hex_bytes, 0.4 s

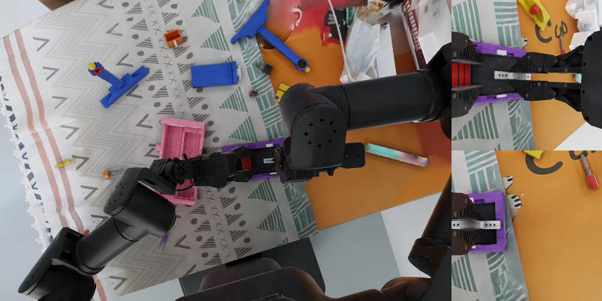R 145 763 -29, -2 100 1, 8 1 -100, 10. L 71 780 -37, 70 71 9, 12 0 -99, 31. Camera 808, 1 100 -1, 100 -1 0

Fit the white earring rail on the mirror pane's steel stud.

7757F18077ED7FD7A4FFF800800800800800800FFF
